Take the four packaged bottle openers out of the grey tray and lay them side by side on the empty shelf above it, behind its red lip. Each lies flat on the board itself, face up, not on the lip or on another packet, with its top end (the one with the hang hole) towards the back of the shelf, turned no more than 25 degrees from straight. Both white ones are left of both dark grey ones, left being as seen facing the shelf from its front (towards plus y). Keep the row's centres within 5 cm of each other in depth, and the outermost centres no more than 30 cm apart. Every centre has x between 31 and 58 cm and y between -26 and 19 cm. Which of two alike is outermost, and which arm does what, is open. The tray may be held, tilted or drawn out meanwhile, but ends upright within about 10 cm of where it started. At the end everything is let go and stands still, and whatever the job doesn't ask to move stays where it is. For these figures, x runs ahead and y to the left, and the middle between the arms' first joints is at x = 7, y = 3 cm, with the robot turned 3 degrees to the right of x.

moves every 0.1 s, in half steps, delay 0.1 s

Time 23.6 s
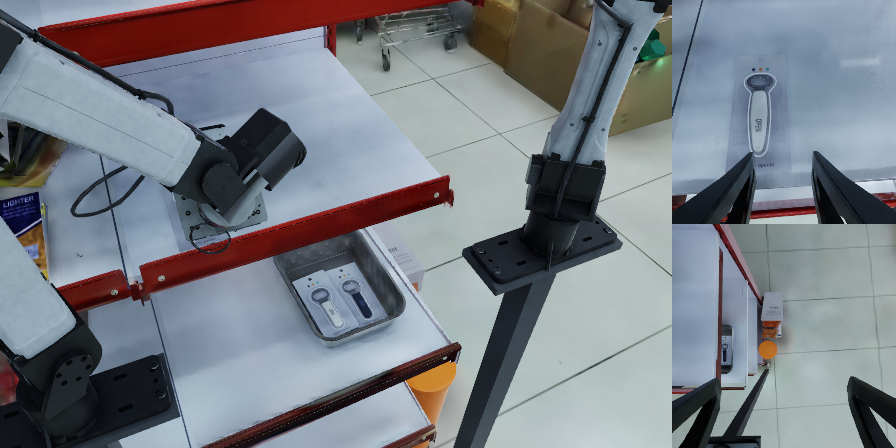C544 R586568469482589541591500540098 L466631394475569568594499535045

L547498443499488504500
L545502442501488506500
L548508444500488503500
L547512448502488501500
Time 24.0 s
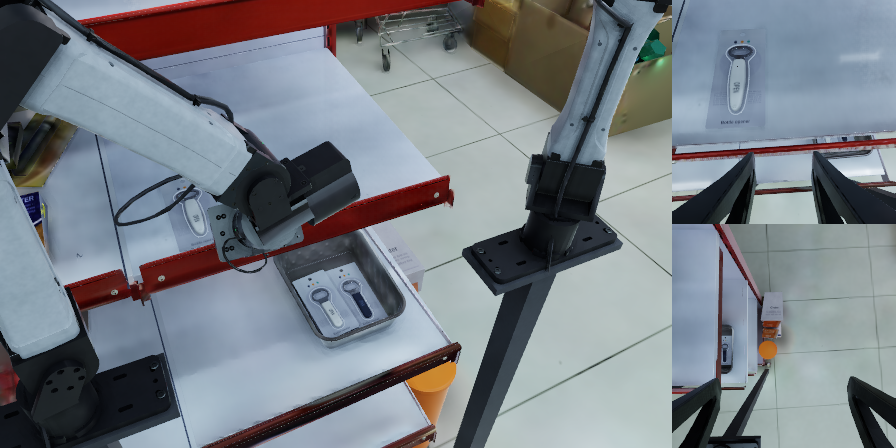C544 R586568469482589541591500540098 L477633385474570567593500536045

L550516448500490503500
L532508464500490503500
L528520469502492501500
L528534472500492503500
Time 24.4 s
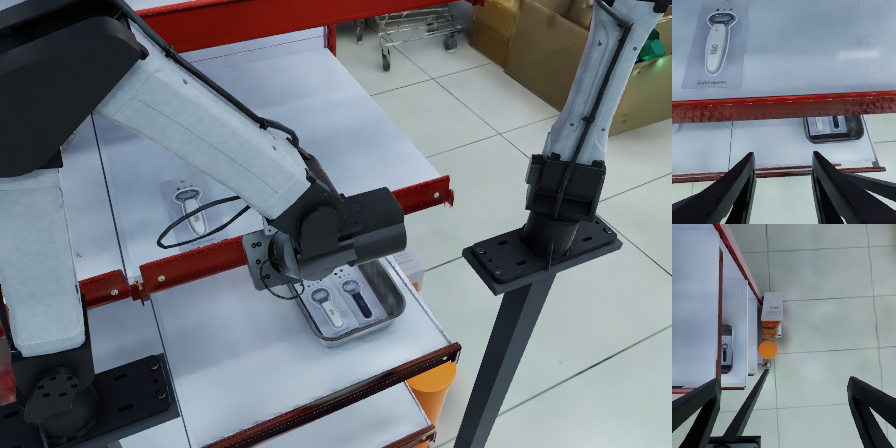C544 R586568469482589541591500540098 L485637379473571565592499538045

L539552468497494503500
L533538473
L528544482
L526554488497494497500
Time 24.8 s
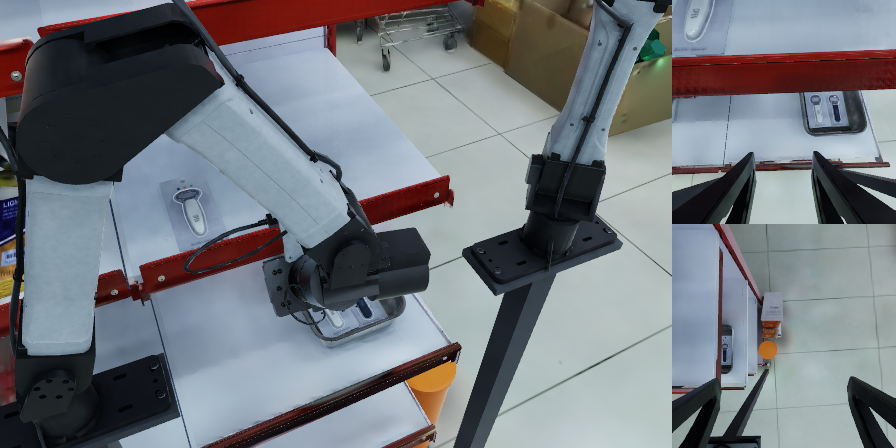C544 R586568469482589541591500540098 L490644376472571565592501539045

L536574488
L529558487
L529556493
L530560498
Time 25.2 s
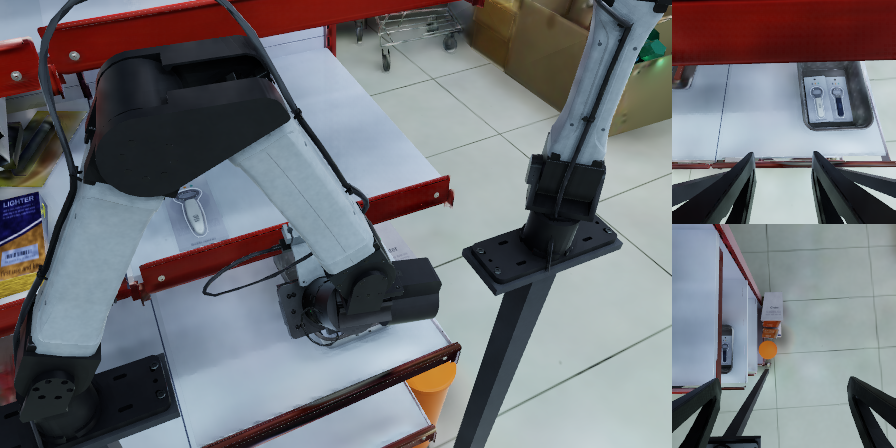C544 R586568469482589541591500540098 L493655375470571564591502541045

L533578501497498497500
L523562498
L523560503
L525562510
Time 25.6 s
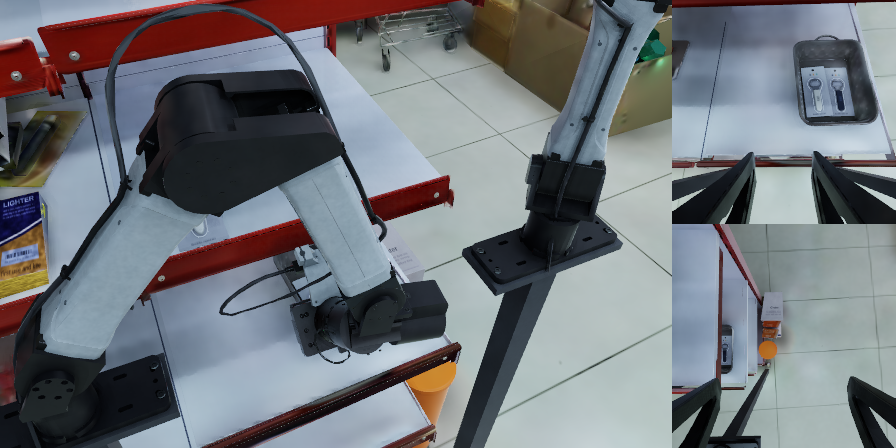C544 R586568469482589541591500540098 L497666376471572563591501541045

L530578514
L515562510
L512558520496498502500
L517558530
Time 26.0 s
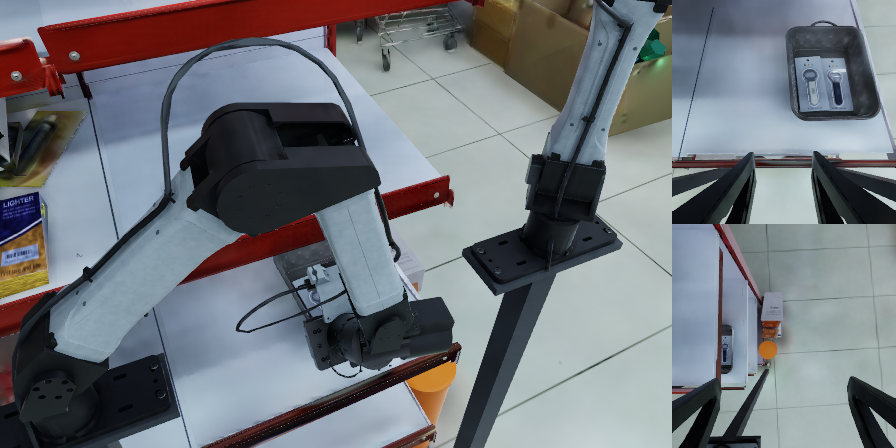C544 R586568469482589541591500540098 L500676378472572563591500541045

L522572539
L511560527495500503500
L506556531495502506500
L508552540496502505500
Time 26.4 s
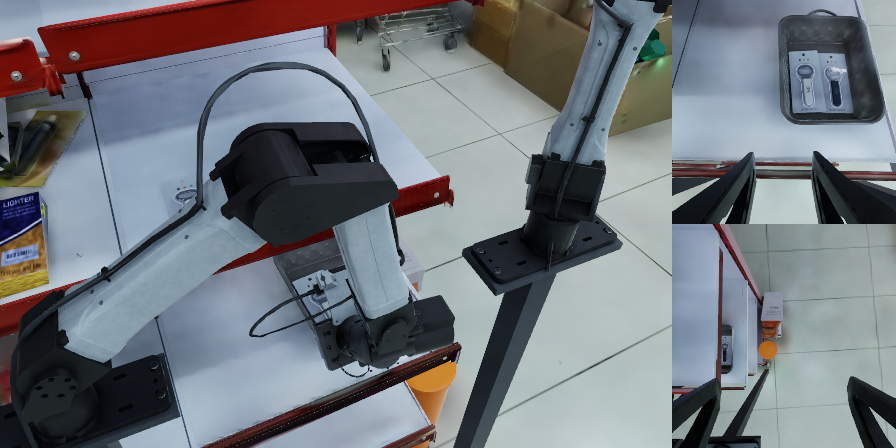C544 R586568469482589541591500540098 L503686384472573563590499543045

L512562554
L504550539496502505500
L500548541495504506500
L502546548495504506500
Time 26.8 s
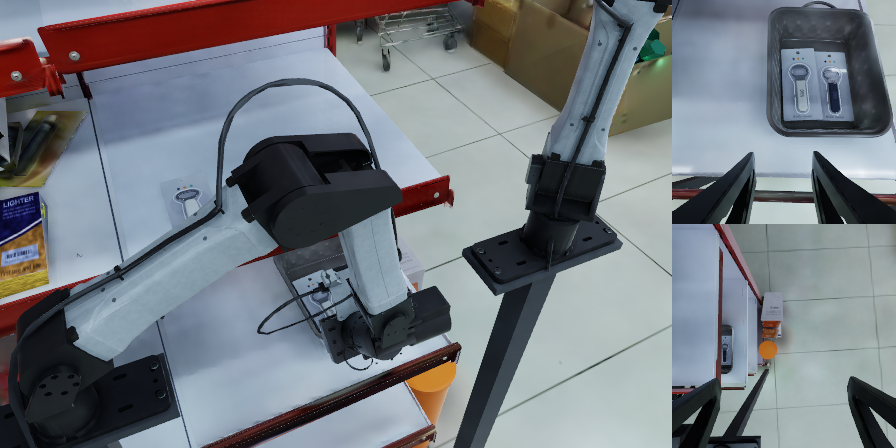C544 R586568469482589541591500540098 L505694392472573562590498543045

L506552559496504505500
L500544547495502506500
L495538537495504506500
L499532530495504506500
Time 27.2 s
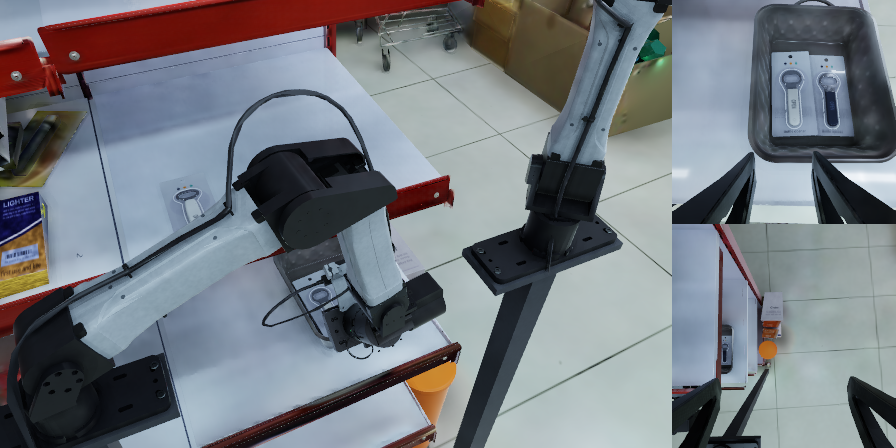C544 R586568469482589541591500540098 L506700401472573563590498543045

L500530528495504506500
L497528526495502506500
L495526519495502506500
L493524512495502506500
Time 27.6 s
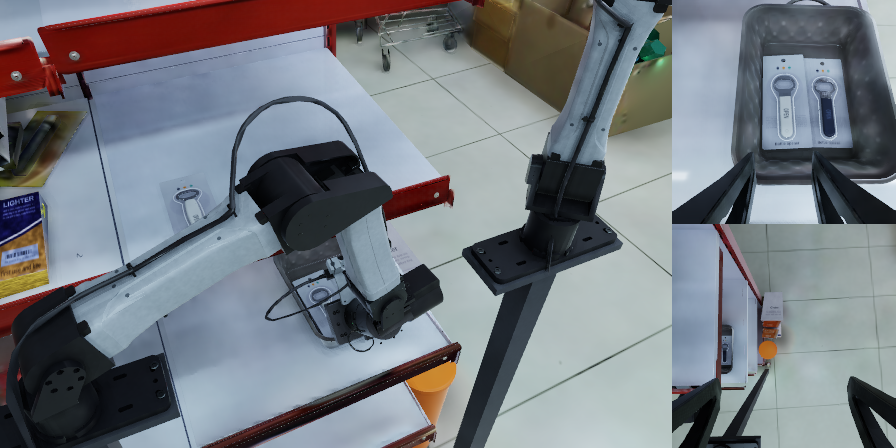C544 R586568469482589541591500540098 L507703407472572563590498543045

L495522509495502506500
L492522509493502505500
L494520511493502505500
L492522509493502505500
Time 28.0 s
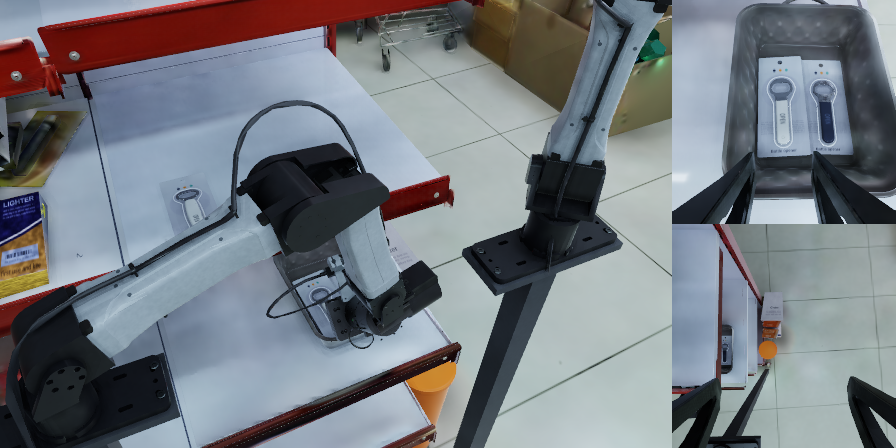C544 R586568469482589541591500540098 L507705410472573563591498542045

L493520505496502505500
L494518498495502506500
L492514494495502506500
L495512493495500503500
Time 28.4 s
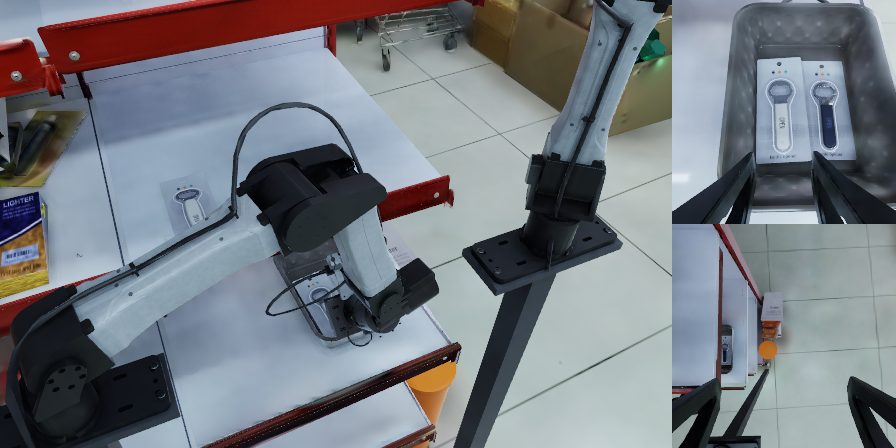C544 R586568469482589541591500540098 L507706410472573563591499542045

L495510493495500503500
L494510492495500503500
L494510495
L492508494
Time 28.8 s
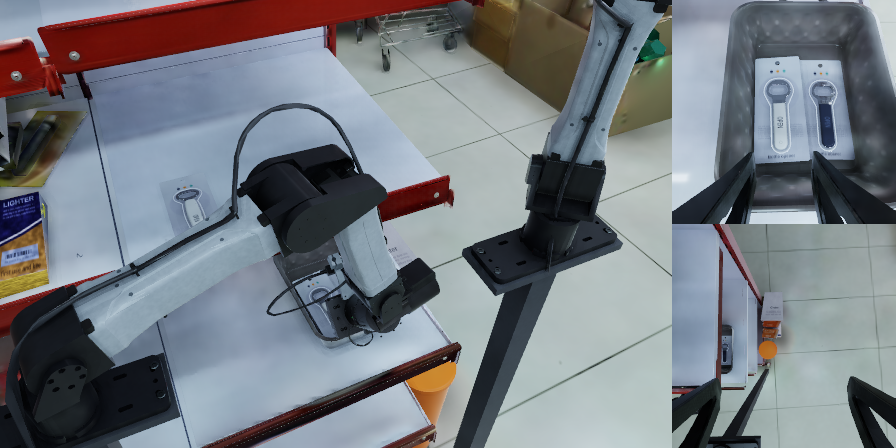C544 R586568469482589541591500540098 L507706410472573562591499542045

L494506495
L497502497
hold
hold
